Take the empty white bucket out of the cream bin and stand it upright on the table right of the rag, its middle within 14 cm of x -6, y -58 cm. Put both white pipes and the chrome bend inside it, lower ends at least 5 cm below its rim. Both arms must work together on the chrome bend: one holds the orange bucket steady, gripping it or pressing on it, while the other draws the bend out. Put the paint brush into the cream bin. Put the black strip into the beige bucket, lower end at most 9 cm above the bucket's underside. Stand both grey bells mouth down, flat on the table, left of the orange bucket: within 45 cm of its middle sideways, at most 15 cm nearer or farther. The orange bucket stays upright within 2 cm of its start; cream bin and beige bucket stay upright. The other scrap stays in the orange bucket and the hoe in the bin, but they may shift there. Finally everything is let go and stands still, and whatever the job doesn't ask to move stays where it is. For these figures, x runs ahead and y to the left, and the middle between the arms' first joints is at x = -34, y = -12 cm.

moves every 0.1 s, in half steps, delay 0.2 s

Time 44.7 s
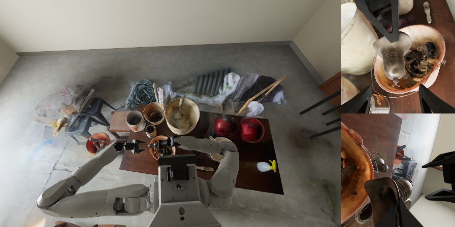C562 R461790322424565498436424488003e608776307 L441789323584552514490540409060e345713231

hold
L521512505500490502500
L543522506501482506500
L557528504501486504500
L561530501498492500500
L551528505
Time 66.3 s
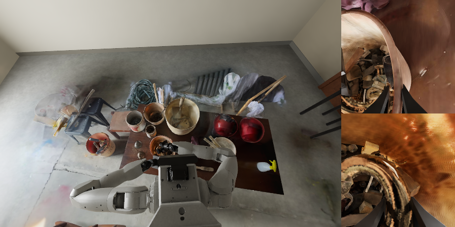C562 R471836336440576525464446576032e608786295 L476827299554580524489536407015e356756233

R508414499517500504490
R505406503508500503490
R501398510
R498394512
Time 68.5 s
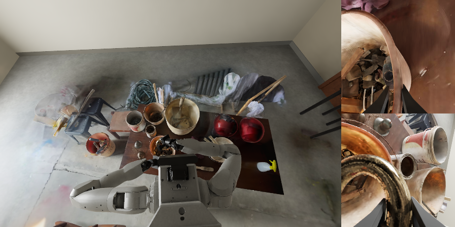C562 R476794337439570537464434566031e615776301 L476827299554580524489536407015e356756233

R593454499504486487490e579442472 L498502498498498502527
R590462495503486490490e575446463 L498500498498498502527
R586476492503486490490 L498502498500500502523
R587490483500486488490 L502498502502502500505
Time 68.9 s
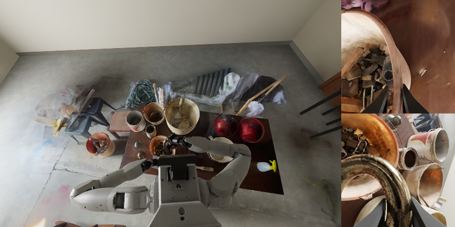C562 R491783336440573532453435560031e628765299 L476827299553581524489535407026e356756233

R587492487500486488490 L492476497
R586488496503486490490 L479454493
R588498495502486488490 L464440491
R588504491502488488490 L457438494
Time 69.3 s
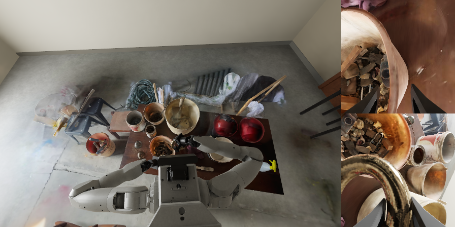C562 R506781332442577525442439554031e642755290 L475825297553581523489534406039e354753233

R587508489503488490490 L458442492
R587512489503486490490 L458446492
R591518489500486488490 L461448496
R593524486500486488490 L459450498
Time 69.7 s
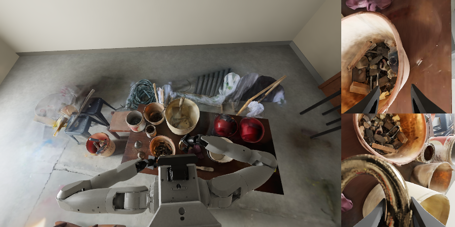C562 R522781331445581521433442546031e653743279 L468813296553581523489534407039e349736232

R597524488500486488490 L466458501
R605526487500486486490 L472464502
R611528488500484484490 L484480500
R613528486500482484490 L496490501
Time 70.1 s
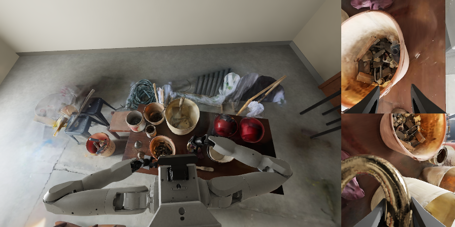C562 R539785327448584515424447536031e661730265 L461804295553582523489533406039e346719232

R621530484500482484490
R629532481500480484490 L502498502
R641534480501480482490 L502498502
R646534479501478480490 L502498502
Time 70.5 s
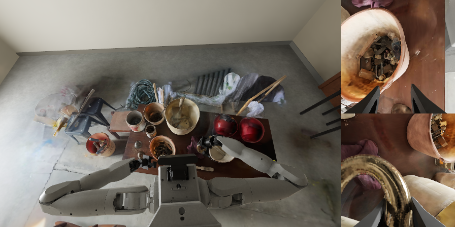C562 R559790324454589508414454523031e665717252 L459802295552582523489534407039e345714231

R646532477499478480490e498410448 L502498502
R644532477499478480490e494414460
R640534474499476482490e491420467
R650542460495474479490e491424469
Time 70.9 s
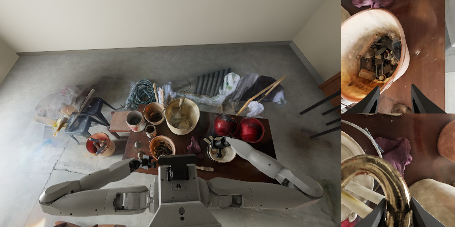C562 R583795322464593504407464509031e666703240 L459802295552582523489534407039e345714231

R627532469495486480490
R574516483498494488490
R521502495
R508500497e499488504
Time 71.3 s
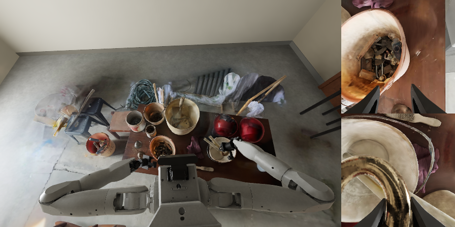C562 R606802317474597499403474496031e664692236 L459802295553582523489534407039e345714231

R506500499e499490504
R505502495
R507504493
R506500499
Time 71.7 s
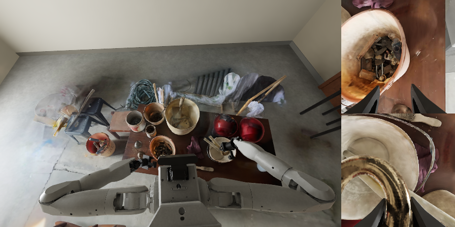C562 R606801317474596499404474494031e664691236 L459802295553582523489534407039e345714231

R504498501
hold
hold
hold
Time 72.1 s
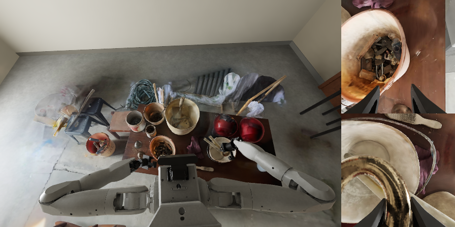C562 R607802316474597498404474495031e664691236 L459802295553582523489534407039e345714231

hold
R498504502506508499490
R498508502512516496490
R496512501517526493490
R492516499521532491490
R490518501523534491490e498486498
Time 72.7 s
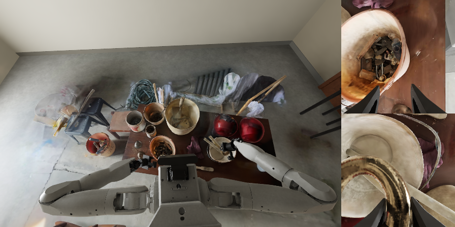C562 R608803318477597507403477501031e664690235 L459802295553582523489534407039e345714231

R488520502523534491490e499494504
R491542495517528493490
R491562493513522494490
R487584496508514497490
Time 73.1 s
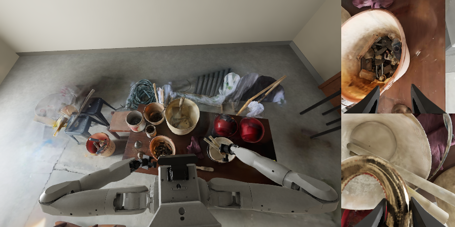C562 R607806320488595528404482521031e664689235 L459802295553582523489534407039e345714231

R484594498504506501490
R490596497
R492594499
R492578497
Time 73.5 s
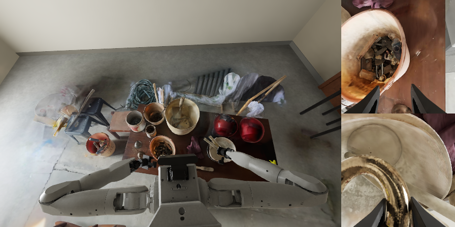C562 R607822319494594534406483529031e665699239 L459802295553582523489534407039e345714231

R492562499
R492548497
R494540499
R498524498
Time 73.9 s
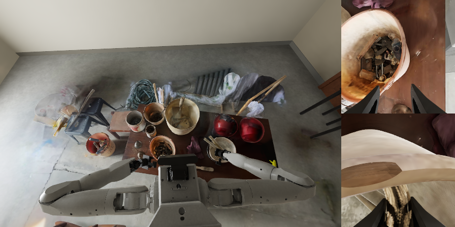C562 R606836319493594534406483529031e666710244 L459802295553582523489534407039e345714231

R496510499
R496502501
R496502499
R496502499
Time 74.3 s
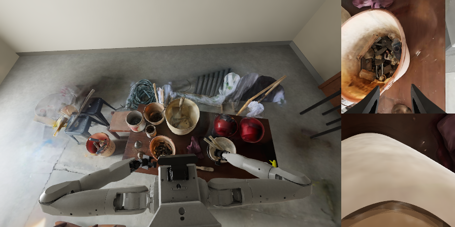C562 R606840319493594533406483529031e666714245 L459802295553582523489534407039e345714231

R498500498500500500516
R498500498498500500516
R498500498500500500515
hold
hold
